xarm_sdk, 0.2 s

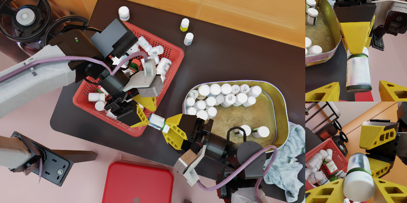R 239 -4 188, -3 100 0, 51 2 86, 29. L 242 53 202, -24 -86 -46, -85 -4 52, 44. Camera 164 8 768, 19 8 -98, 44 -90 1
right.set_servo_cartesian([238.9, -3.9, 188.3, 90.2, -30.9, -178.1])
right.set_gripper_position(264)
left.set_servo_cartesian([242.2, 53.5, 201.7, 131.3, -46.3, -48.2])
left.set_gripper_position(393)

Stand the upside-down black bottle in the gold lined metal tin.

right.set_servo_cartesian([239.3, -5.7, 190.2, 90.1, -30.5, -177.9])
right.set_gripper_position(211)
left.set_servo_cartesian([244.0, 54.5, 201.1, 131.1, -46.2, -48.0])
left.set_gripper_position(398)
